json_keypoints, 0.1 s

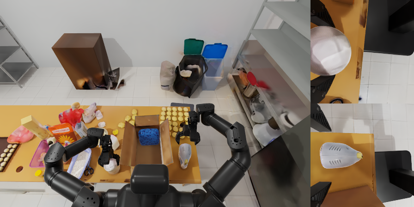R 373 -243 229, -26 0 -96, 3 100 -1, 108. L 263 314 79, -31 -3 -95, -11 99 0, 101. Camera -65 -40 1228, 63 2 -77, 2 -100 -1
{"right": {"points": [404.5, -242.9, 345.1, 370.5, -306.8, 230.0, 374.9, -179.1, 228.8]}, "left": {"points": [300.4, 318.4, 192.7, 256.6, 374.4, 78.6, 269.9, 254.1, 78.7]}}

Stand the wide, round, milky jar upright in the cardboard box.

{"right": {"points": [404.3, -242.7, 345.3, 370.5, -306.7, 230.2, 374.8, -179.0, 228.8]}, "left": {"points": [301.3, 317.6, 193.7, 258.8, 361.2, 79.7, 269.4, 265.7, 79.7]}}
